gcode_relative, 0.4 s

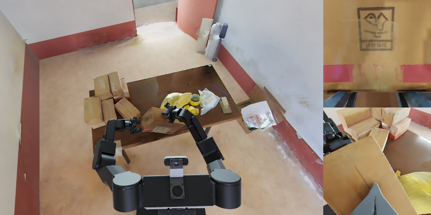R 508 38 257, 43 73 -53, 87 -49 2, 0. L 483 189 128, 16 -89 -43, -99 -16 -2, 54. Camera -107 49 1291, 54 0 -84, -3 -100 -2

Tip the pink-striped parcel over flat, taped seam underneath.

T1 G91 G1 X-6.1 Y42.7 Z-19.7 A0.1 B-0.1 C-0.4 S0.0
T2 G91 G1 X-3.1 Y23.9 Z-46.5 A-0.6 B-0.2 C0.5 S54.1
